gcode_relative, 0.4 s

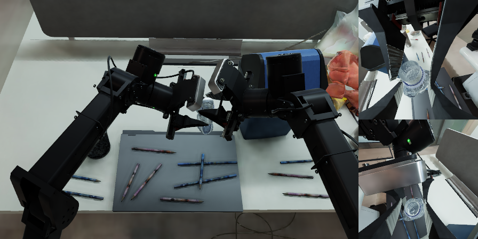R 420 -61 313, 32 80 -51, 94 -33 7, 45. L 429 -59 264, 0 -90 -44, -96 13 -26, 48. Camera -4 -2 856, 57 0 -82, 5 -100 3

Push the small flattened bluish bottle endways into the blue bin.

T1 G91 G1 X0.5 Y-0.1 Z0.0 A0.0 B0.0 C0.0 S0.0
T2 G91 G1 X0.0 Y0.0 Z0.0 A0.0 B0.0 C0.0 S5.6
